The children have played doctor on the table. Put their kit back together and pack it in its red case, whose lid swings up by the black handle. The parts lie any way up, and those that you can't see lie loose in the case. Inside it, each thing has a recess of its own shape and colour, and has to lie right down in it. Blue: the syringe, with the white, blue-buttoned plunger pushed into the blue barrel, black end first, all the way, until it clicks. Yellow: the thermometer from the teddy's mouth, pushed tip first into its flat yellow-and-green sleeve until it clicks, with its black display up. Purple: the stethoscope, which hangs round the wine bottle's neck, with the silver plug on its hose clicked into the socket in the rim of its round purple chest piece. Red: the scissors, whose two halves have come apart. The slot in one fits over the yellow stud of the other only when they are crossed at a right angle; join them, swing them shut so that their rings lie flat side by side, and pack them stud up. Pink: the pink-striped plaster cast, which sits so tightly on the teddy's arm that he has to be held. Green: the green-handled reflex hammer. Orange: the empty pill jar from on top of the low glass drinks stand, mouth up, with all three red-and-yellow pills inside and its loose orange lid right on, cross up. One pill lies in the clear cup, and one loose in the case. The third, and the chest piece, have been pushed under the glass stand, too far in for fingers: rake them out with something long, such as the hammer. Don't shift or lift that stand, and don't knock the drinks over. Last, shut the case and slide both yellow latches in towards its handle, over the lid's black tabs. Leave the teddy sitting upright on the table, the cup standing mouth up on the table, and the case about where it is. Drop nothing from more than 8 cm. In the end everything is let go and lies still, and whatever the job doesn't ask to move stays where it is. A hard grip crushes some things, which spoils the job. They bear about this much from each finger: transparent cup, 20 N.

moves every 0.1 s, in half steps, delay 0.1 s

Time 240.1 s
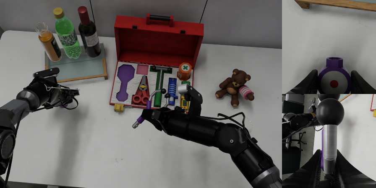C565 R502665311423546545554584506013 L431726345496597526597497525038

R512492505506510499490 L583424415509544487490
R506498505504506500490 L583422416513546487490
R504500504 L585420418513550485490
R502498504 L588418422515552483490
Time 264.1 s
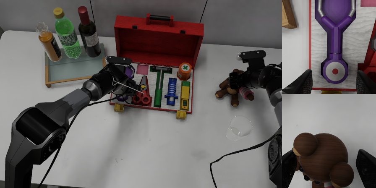C565 R585717365493587549599500514065 L481725357503596527599500488051

R498498500502500500460
R500500500500500500460
R500500500500500500460
R500500500500500500460
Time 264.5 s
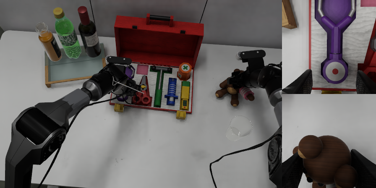C565 R585717366493587550599500514053 L481725357503596527599500488051

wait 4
R500484500 L521490488501496490500
R500466500 L540480476504492478500
R479450492497506506490 L570468456505484459500
R461436485493514513490 L593460440505480447500
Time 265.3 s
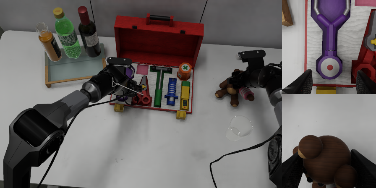C565 R584716365492587548599502513053 L484723354509595529599494490051

R427434474488530523490 L605458433503474438500
R407436464484542529490 L608460428500470434500
R395442449479552530490 L605466433494464430500
R394448441476556528490 L603468435492462428500
